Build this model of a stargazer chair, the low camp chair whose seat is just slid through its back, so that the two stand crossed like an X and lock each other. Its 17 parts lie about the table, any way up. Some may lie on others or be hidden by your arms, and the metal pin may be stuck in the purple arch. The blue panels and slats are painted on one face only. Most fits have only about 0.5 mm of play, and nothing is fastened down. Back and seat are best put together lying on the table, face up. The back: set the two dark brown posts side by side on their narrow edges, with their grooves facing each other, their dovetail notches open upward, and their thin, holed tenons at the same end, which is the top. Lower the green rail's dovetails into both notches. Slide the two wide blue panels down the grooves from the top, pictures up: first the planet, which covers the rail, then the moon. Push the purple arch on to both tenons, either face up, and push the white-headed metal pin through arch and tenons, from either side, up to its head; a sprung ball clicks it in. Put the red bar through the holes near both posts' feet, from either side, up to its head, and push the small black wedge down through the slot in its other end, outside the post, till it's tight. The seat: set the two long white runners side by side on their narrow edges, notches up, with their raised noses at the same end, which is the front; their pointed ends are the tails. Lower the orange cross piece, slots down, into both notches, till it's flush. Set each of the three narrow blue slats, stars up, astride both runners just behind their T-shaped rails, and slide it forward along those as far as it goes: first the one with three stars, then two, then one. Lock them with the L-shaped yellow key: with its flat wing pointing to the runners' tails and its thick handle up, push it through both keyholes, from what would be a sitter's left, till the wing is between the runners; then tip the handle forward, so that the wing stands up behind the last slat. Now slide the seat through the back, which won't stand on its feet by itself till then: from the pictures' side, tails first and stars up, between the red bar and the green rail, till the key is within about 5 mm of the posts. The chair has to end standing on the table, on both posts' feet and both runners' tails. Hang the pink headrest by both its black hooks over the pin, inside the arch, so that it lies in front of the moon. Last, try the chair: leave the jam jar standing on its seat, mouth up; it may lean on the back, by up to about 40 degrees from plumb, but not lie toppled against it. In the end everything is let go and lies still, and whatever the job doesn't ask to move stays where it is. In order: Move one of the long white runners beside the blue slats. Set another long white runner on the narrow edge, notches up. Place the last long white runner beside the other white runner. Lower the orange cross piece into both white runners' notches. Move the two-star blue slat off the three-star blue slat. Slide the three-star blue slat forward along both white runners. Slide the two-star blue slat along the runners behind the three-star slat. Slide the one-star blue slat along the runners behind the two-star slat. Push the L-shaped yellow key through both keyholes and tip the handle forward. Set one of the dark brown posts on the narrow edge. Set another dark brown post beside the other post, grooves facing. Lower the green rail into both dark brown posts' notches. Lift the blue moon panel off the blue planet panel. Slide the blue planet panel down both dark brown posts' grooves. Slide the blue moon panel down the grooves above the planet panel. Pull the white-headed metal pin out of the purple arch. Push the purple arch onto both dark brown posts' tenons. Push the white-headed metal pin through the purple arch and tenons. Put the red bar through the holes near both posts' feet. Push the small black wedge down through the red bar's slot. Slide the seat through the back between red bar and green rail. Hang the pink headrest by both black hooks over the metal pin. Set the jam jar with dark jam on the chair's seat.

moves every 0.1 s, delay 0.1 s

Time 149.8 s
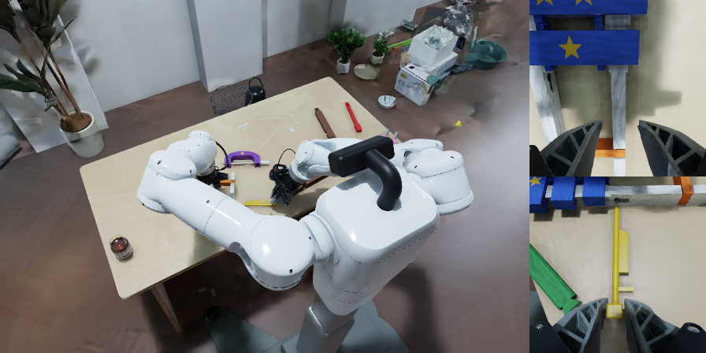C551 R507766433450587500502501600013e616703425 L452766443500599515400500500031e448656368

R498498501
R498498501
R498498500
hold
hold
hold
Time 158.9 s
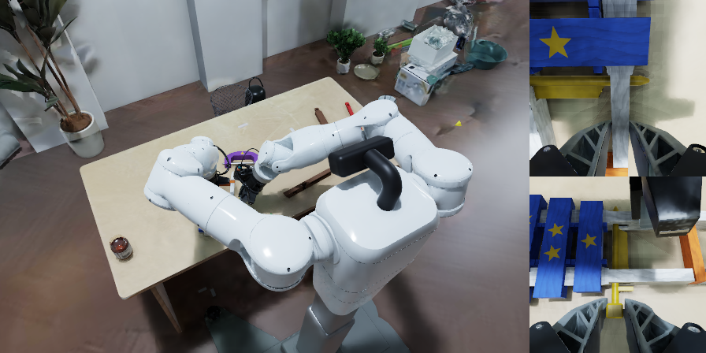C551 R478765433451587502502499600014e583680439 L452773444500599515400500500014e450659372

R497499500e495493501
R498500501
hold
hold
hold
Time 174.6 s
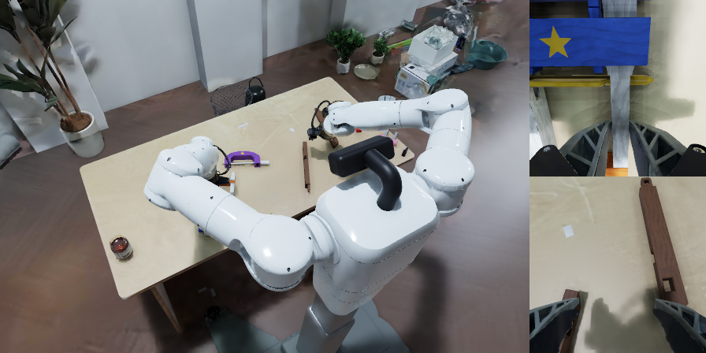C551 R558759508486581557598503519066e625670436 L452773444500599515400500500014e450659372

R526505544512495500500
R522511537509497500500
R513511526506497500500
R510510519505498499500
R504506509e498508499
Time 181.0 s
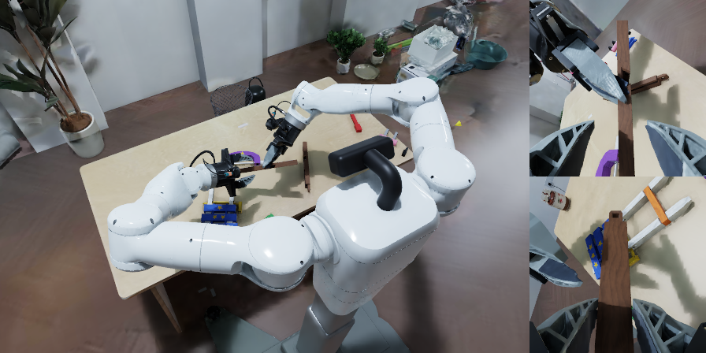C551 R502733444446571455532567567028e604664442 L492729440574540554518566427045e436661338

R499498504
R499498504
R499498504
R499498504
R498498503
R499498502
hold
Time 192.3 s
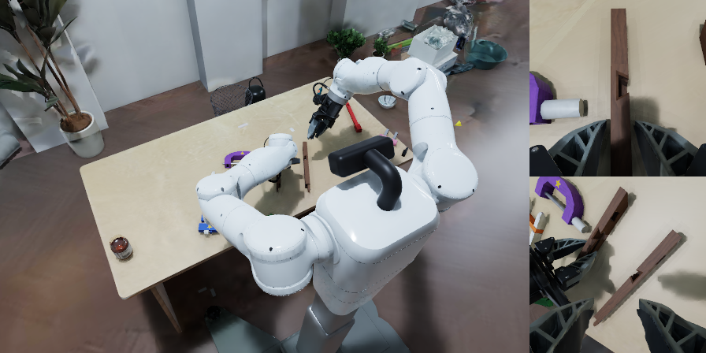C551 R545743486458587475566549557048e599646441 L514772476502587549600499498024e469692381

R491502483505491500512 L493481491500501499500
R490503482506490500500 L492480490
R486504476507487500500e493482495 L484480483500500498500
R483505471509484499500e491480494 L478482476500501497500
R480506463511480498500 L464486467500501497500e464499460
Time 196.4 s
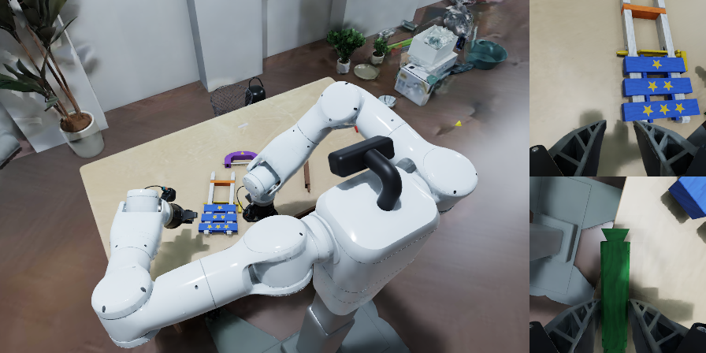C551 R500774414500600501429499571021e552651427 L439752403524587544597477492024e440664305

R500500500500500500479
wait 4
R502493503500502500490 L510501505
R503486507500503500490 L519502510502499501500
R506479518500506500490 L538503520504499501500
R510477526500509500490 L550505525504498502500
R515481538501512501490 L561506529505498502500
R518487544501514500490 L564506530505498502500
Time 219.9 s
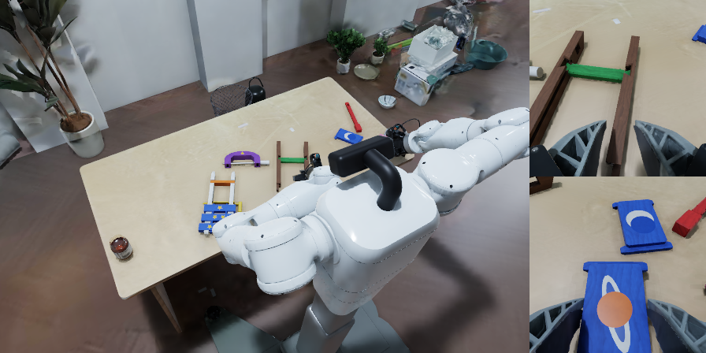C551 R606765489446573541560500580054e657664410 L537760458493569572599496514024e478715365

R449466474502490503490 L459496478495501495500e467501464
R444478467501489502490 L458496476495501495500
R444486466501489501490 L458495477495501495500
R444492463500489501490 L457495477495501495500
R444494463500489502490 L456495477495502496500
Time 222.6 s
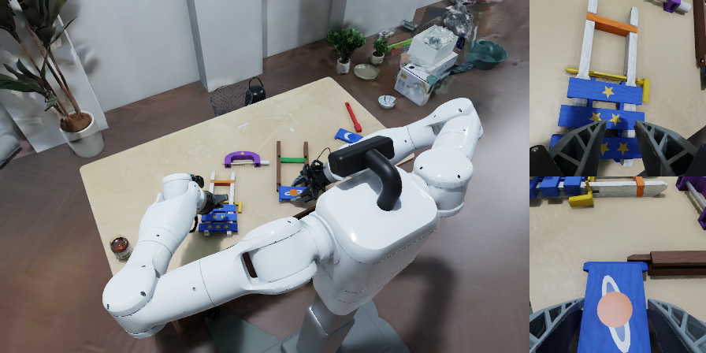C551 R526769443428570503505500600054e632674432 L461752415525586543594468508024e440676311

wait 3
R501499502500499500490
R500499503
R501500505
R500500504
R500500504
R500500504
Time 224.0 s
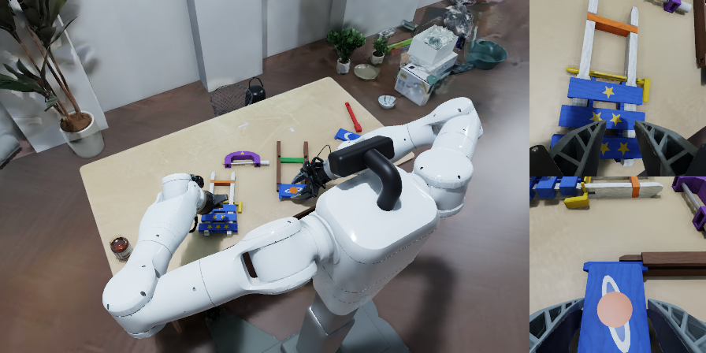C551 R526769446428569502504500600054e632673432 L461752415525587543594468508024e440676311

R500500504
R500500504
R500500505
R500500505
R500500504
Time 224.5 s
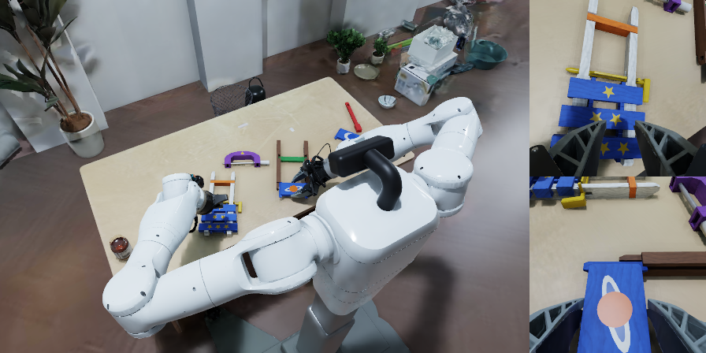C551 R526768447428569502504500600054e632673432 L461752415525587543594468508024e440676311

R499501502
hold
hold
hold
R500500505500500499507
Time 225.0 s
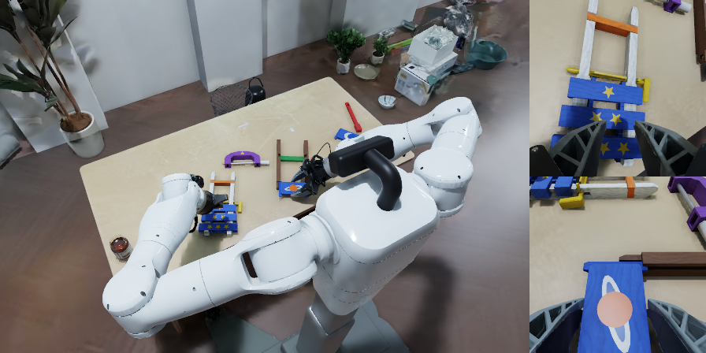C551 R526768448428569503504500600054e631673433 L461752415525587543594468508024e440676311

R501500509
R501500518
R501500523
R501500527
R501500526
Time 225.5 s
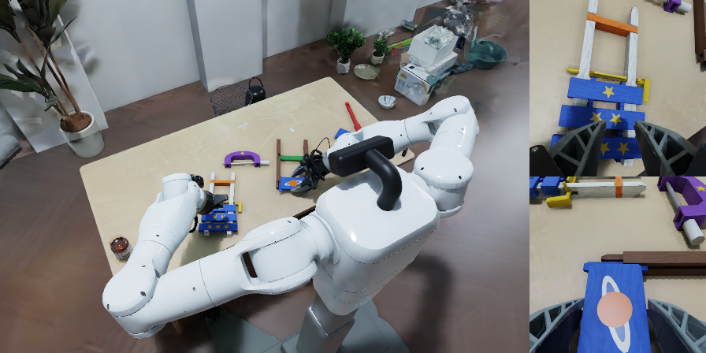C551 R526769456429570502503501600054e629673434 L461752415525587543594468508024e440676311

R501500526
R501500526
R501500526
R501500526
R501500516
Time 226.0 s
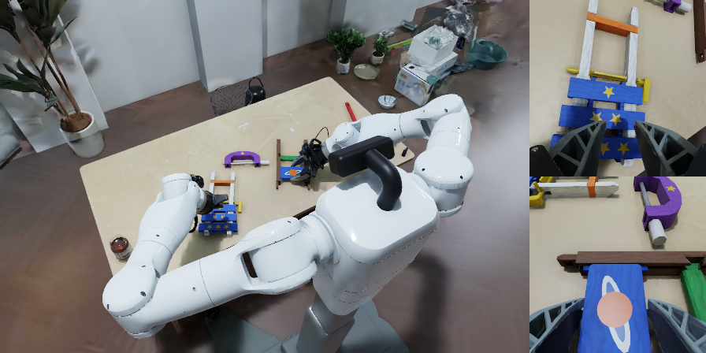C551 R526769468429570502503501600054e625674436 L461752415525587543594468508024e440676311

R501500514e498505500
R500500514e497506500
R500500515
R500501509
R500501507
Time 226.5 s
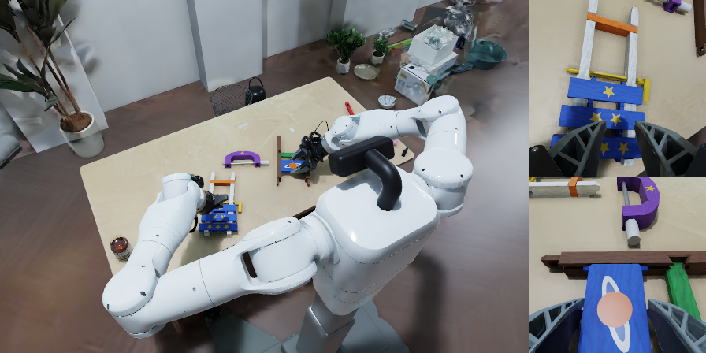C551 R527769475429570503504500600054e623675436 L461752415525587543594468508024e440676311

R500500506
R500500507
R499500507
R499500506
R500500504
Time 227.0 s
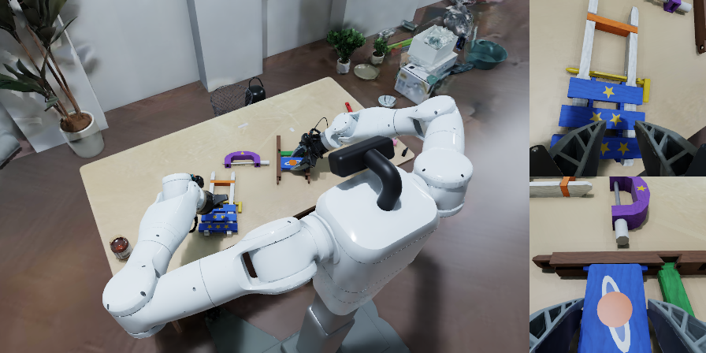C551 R527768479429570503504500600054e621675437 L461752415525587543594468508024e440676311

R500500503
hold
hold
hold
hold
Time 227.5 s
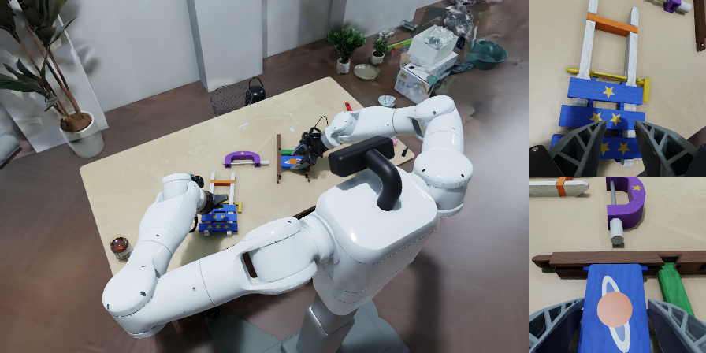C551 R527768479429570503504500600054e621676437 L461752415525587543594468508024e440676311

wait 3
R500500501500499501500
R500500501500498501500
R501500505
R501500507
R500500507
R500500506
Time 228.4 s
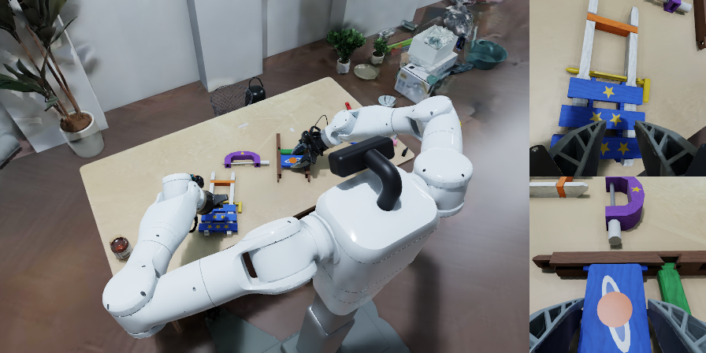C551 R527768481428570502502500600054e619676437 L461752415525587543594468508024e440676311

R500500506
R500500506
R500500506
R500500507
R501500506
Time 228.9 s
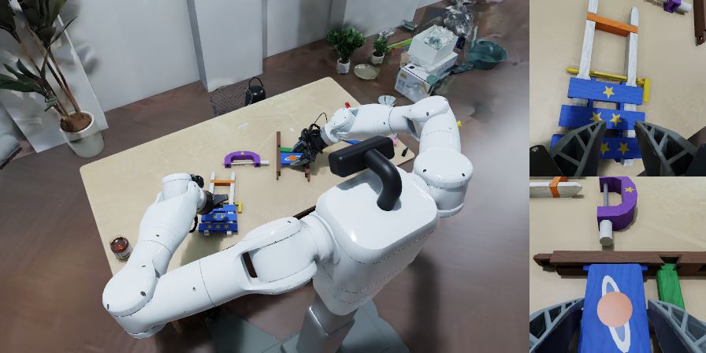C551 R527768484428570501502500600054e617677438 L461752415525587543594468508024e440676311

R501500506
R500500507
R500500507
R501500507
R501500507
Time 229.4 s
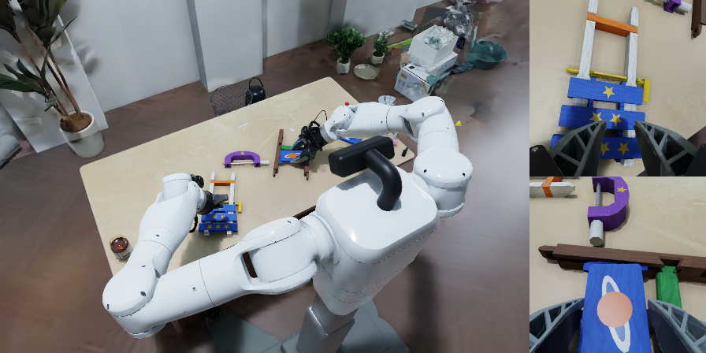C551 R527768487428570501502500600054e615677438 L461752415525587543594468508024e440676311

R500500505
R500500504
R500500503
R501500503
R501500502
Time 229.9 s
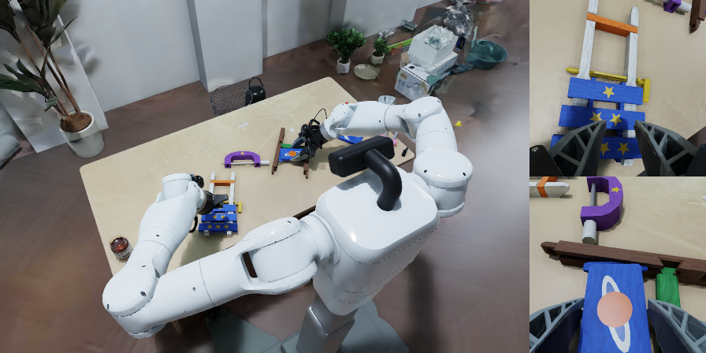C551 R527768490428570502502500600054e614678439 L461752415525587543594468508024e440676311

hold
hold
hold
hold
hold
hold
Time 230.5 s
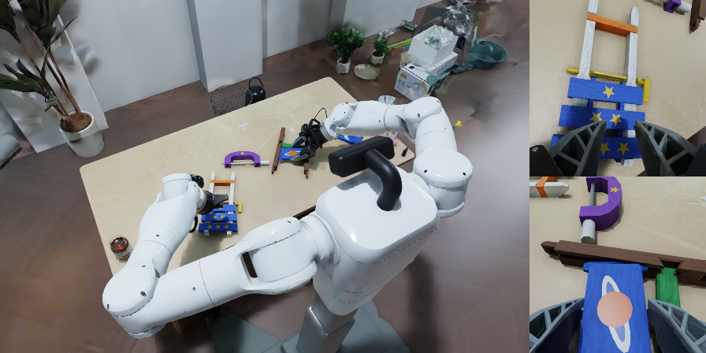C551 R527768490428569501502500600054e614678439 L461752415525587543594468508024e440676311

R499500498
R499500496
R500500497
hold
hold
hold
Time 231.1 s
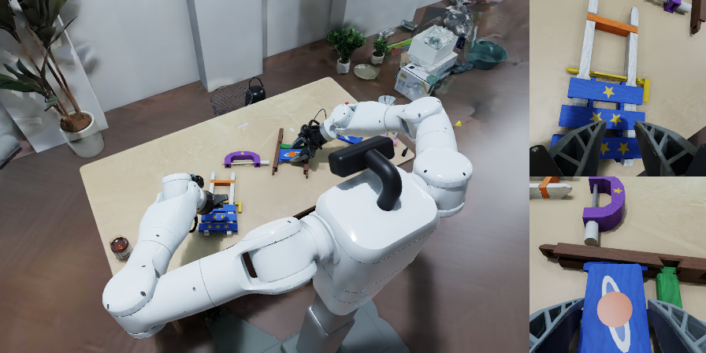C551 R527768489428569501502500600054e614678439 L461752415525587543594468508024e440676311

R501500501500502500490
R500500501500503500490
R500499500500503500490
R499499500500504500490
R499499500500504500490
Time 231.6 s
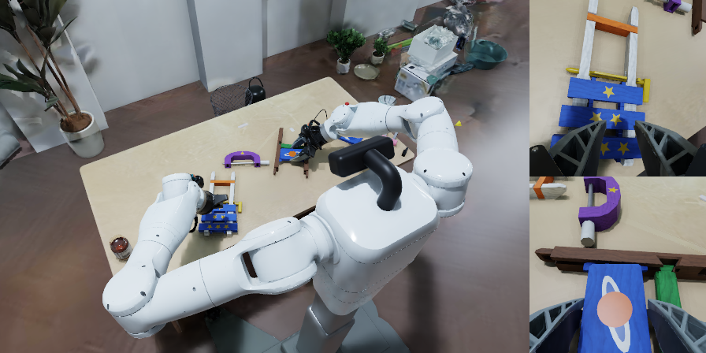C551 R527768489428569505507500600054e615678438 L461752415525587543594468508024e440676311

R499499500500504500490
R499499500500504500490
R498499500500503500490
R498499500499503500490
R499498501500504500490
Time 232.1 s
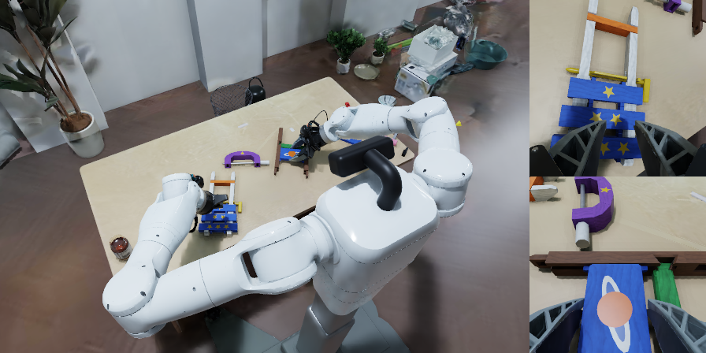C551 R527768489429570509514500599054e617677438 L461752415525587543594468508024e440676311

R499498501500504500490
R499498500500504501490
R499498501500504501490
R499500500500504500490
R499500503
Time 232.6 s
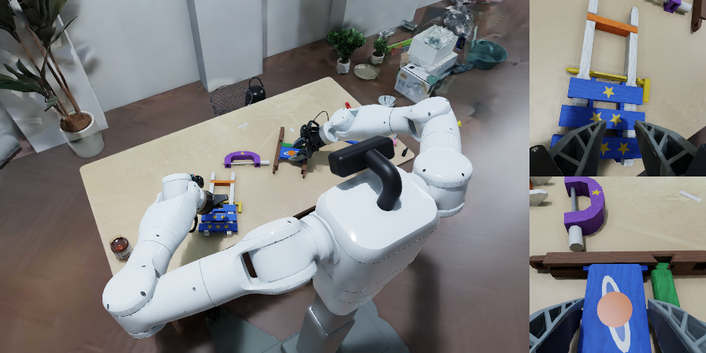C551 R527768490430570514520500598054e618677437 L461752415525587543594468508024e440676311

R500500505
R501500506
R500500505
R500500506
R499499506
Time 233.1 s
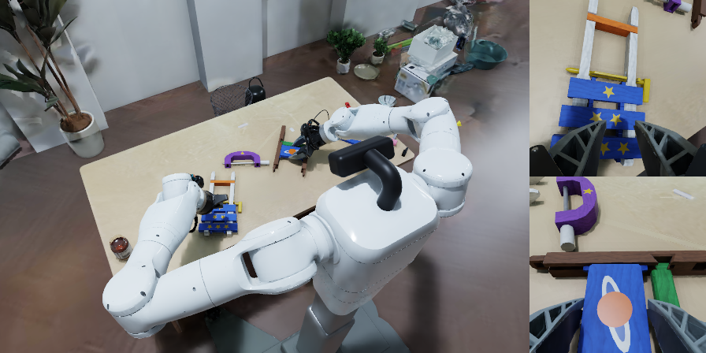C551 R527768493430570514520500598054e618677438 L461752415525587543594468508024e440676311

R499499506
R499499506
R500500506
R500500506
R500500506
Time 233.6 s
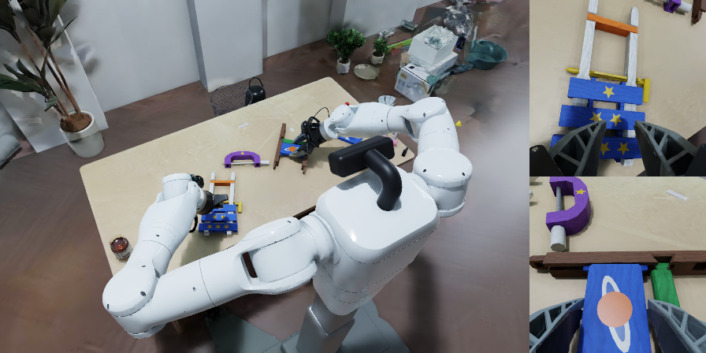C551 R528768496430570514520500598054e616678438 L461752415525587543594468508024e440676311

R499499506
R499500504
R499500502
R499500501
hold
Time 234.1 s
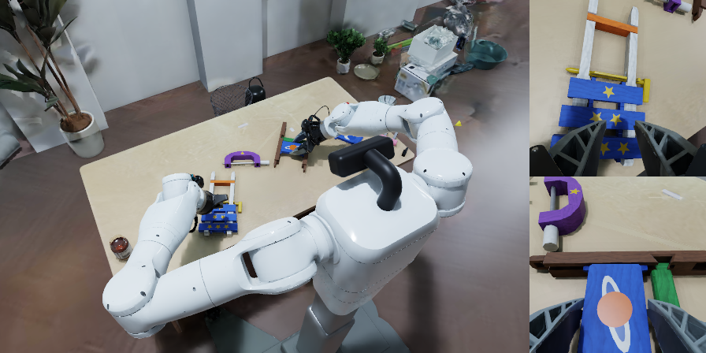C551 R528768498430570515521500598054e615678438 L461752415525587543594468508024e440676311

hold
hold
hold
hold
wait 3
R500500501500500500514
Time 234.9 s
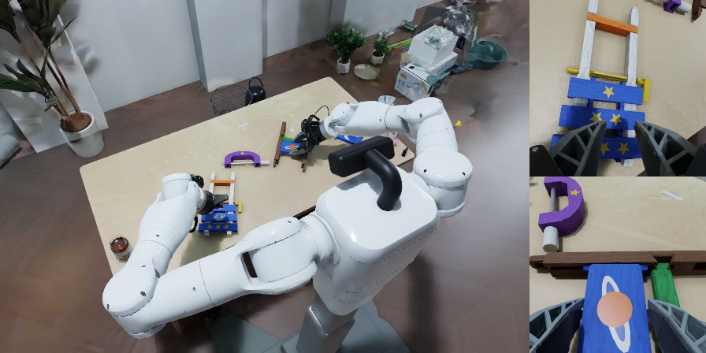C551 R528768498430570515521500598055e615678438 L461752415525587543594468508024e440676311

R500500501500500500509
R501500500499500500505
hold
hold
hold
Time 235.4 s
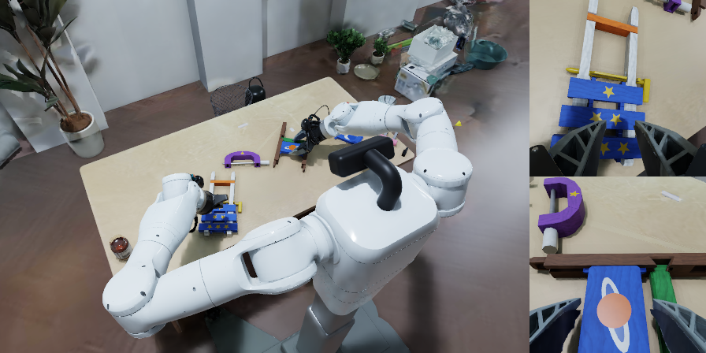C551 R528768498430570514521501598063e614678439 L461752415525587543594468508024e440676311

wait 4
R503494503500500497464
R507487506499499493464
R507482517499499489474
R507483527499500485474
R503490528499500486474
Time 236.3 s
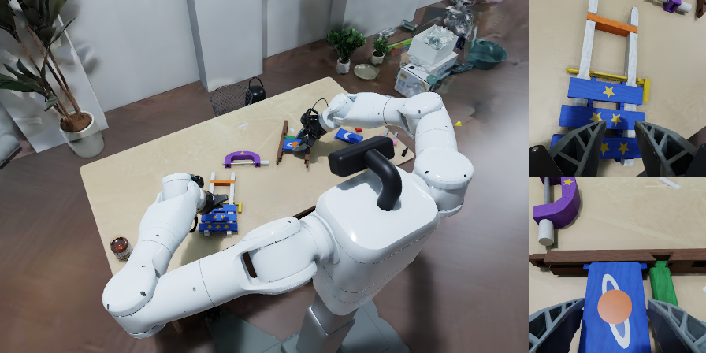C551 R532764503444582510520501598053e608674440 L461752415525587543594468508024e440676311

R502495526500500489490
R503500519500500492490
R502499514500500494490
R501499508500500497490
R501500503
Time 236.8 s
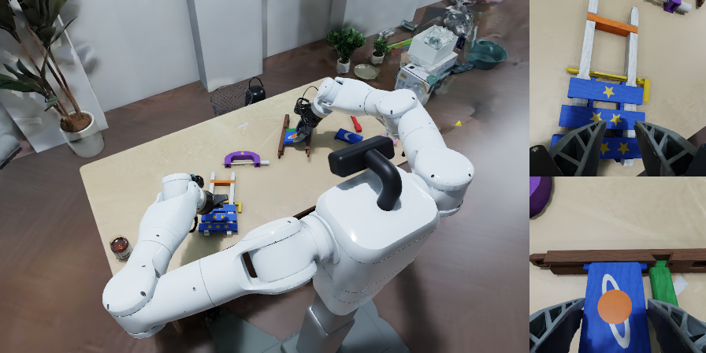C551 R532764510454588509519500598053e596674442 L461752415525587543594468508024e440676311

R501500501
hold
hold
R501499498501500501490 L504500503500500501510
R500498494501500503490 L509501506500500502510
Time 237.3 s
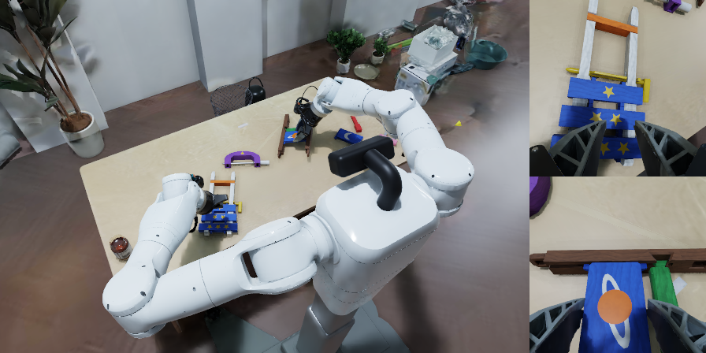C551 R532764509453588510519500598053e598673441 L461752416524587543595470509031e440678313

R499497489500499504490 L518501511501502502506
R498495487500499505490 L521502513501503502500
R497495483501499508490 L529503519501503503500
R497496477501499510490 L535504525501504504500
R498502469501498512490 L546504531502505505500
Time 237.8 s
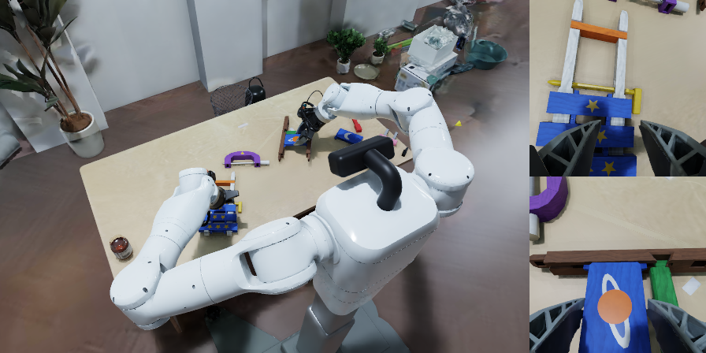C551 R532763501442581511518500598053e611673440 L473754425518588543597477505034e442686324

R498506463501498513490 L551505536502505507500e508526547
R499507460501498512490 L557505538502506506500e513524555
R497504459501497511490 L555504540502507507500
R496503460500498506490 L553505538502506507500
R495502461499498503490 L553505536501506507500
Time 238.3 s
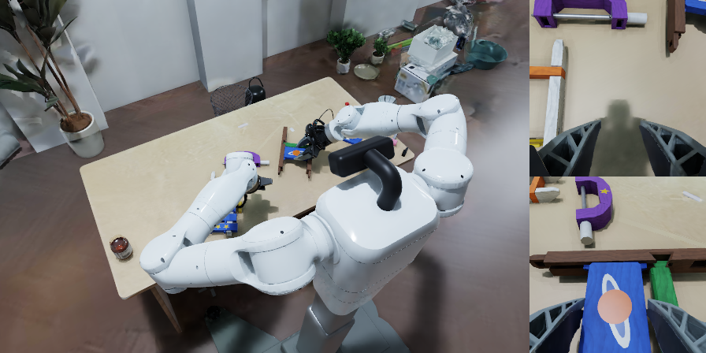C551 R531765484429570511515500599053e625674436 L496757442511589544599490497034e449697345

R494502464499497502490e515505492 L545509533501505506500e525506550
R495503468e513506492 L539512529501504505500e523500544
R496502476 L525512521501503505500
R496500481 L519509516500503504500
R498500491 L509505508
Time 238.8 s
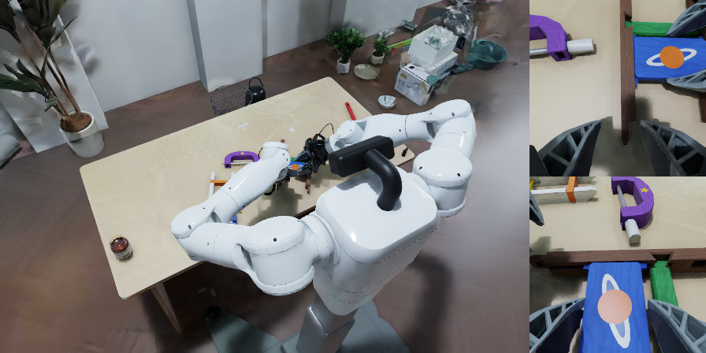C551 R529767470428569509513501599053e630676433 L513763454505589545600499490034e459701363

R499500496 L504501503
hold
Le498496502
Le498496502
hold
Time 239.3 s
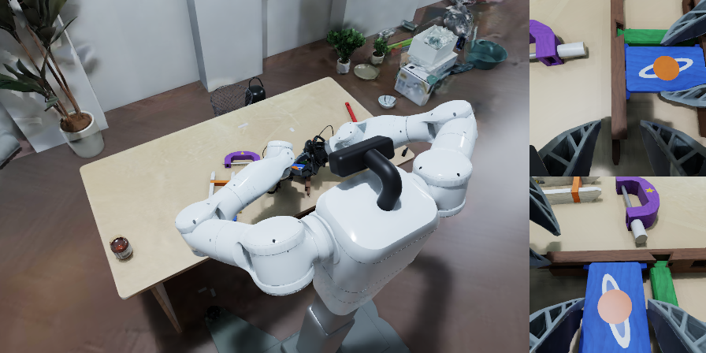C551 R529767469428569508513501599053e630676433 L514763455505589545599500489034e461701366

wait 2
R500501500
R500503500500499499490
R500504501
R499504500
R499502500
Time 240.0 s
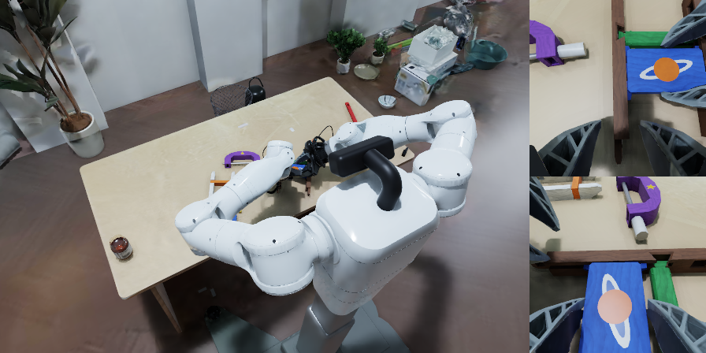C551 R529768469428569508512501599053e630676433 L514763455505589545599500490034e461700366

hold
hold
hold
L500506502
L500511504
L501512503
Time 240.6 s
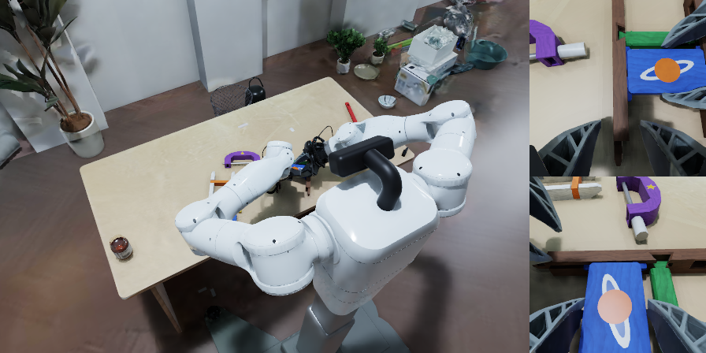C551 R529768469428569508512501599053e630676433 L513765456505589545599500490034e461700366

L502510502
L502507501e498493505
L502506501e497491506
L499505503
L499507503
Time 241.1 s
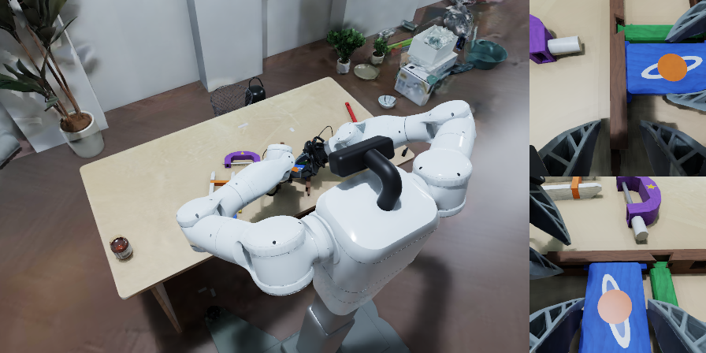C551 R529768469428569508512501599053e630676433 L513769457505589544599500490034e461699368

L502507502
L502504501
L502501500
L502500500501500500466
L502500500501500500466
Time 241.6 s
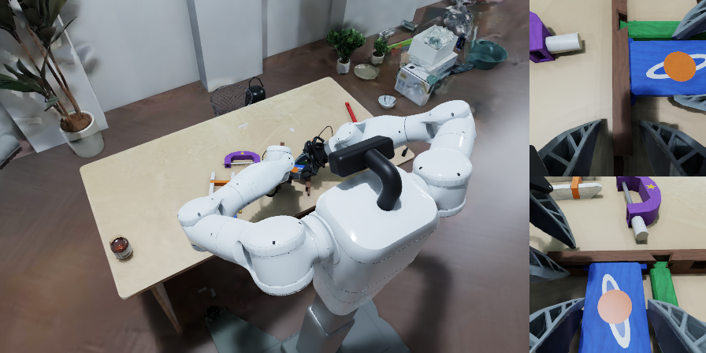C551 R529768469428569508512501599053e630676433 L513771458505589545600500490020e462699368

L502500499500501500481
L501500499500501500485
L501500499500500500485
L501500500500500500485
hold
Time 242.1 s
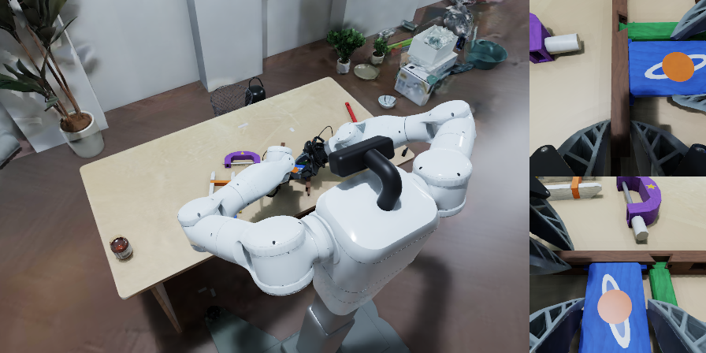C551 R529768469428569508512501599053e630676433 L514771457505589545599500490016e462699368

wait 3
R500500503
R501500506
R501500507
R500500500500500500490
R500500500
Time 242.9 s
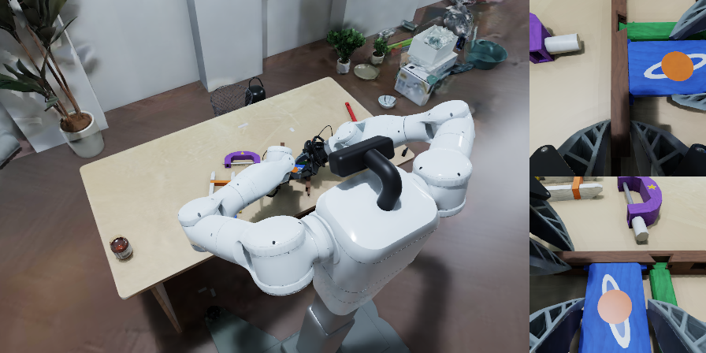C551 R528768469428569507511502599053e629676433 L514771458505589545599500490016e462700368

hold
hold
hold
R500499500500500500514
R500499500500500500506
hold
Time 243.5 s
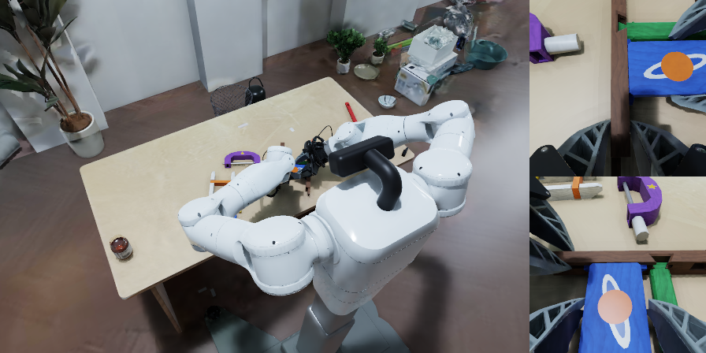C551 R529768469428569507511502599061e629676433 L514771458505589545599499490016e462700368

R500498502
R500498501
R500498502
R500498502
R499498502
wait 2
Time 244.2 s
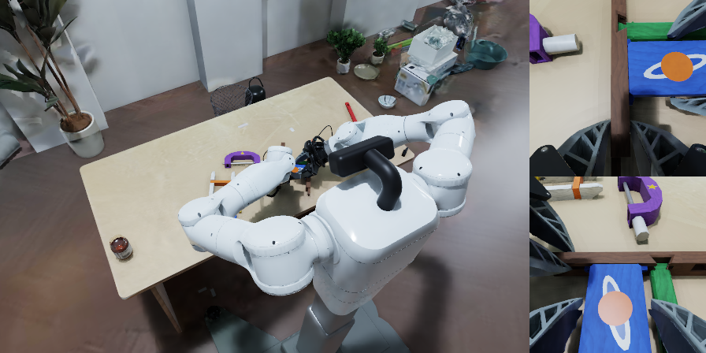C551 R529768469428569507511502599059e629676433 L514771458505589545599499490016e462700368

hold
R500500503
R501500506
R500500506
R499500506
R499500506
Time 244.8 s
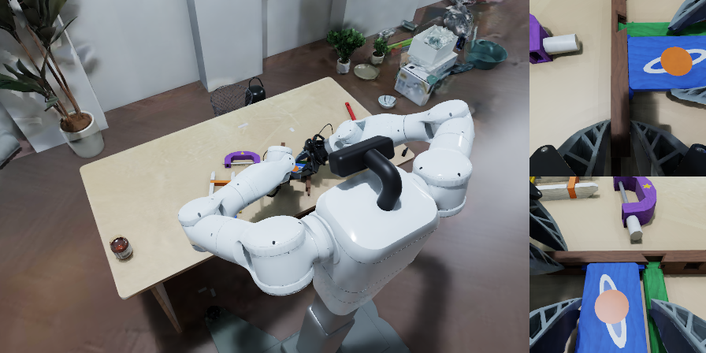C551 R529768472428569507511502599059e629676433 L514771458505589545599500490016e462700368

R499499505
R500499506
R500500507
R499500506
R499500505
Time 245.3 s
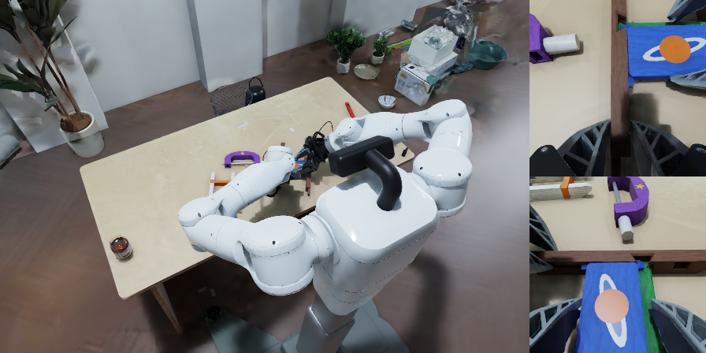C551 R530768475428569507511502599059e627676434 L514771458505589545599500490016e462700368

R499499506
R499499506
R499499505
R499500503
hold
